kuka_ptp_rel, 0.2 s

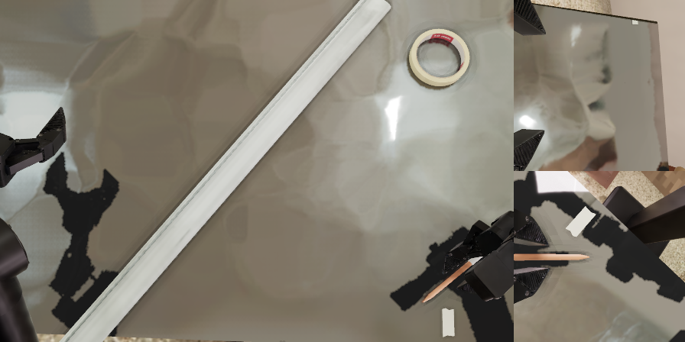R joints -30 -85 59 -111 4 -18 65, 247 -314 19, -21 27 -94, 79 62 0, 27. L joints -3 10 18 -135 -30 72 -61, 485 336 158, 79 -21 -58, -26 -96 0, 103. Camera 161 4 1039, 24 0 -97, 1 -100 0

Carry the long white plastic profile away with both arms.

R: PTP_REL {A1 -1.06, A2 -2.10, A3 -0.98, A4 -2.64, A5 -2.55, A6 0.64, A7 1.60}
R: GRIP(27.6)
L: PTP_REL {A1 2.52, A2 0.63, A3 -0.01, A4 -2.15, A5 -0.20, A6 0.60, A7 -1.21}
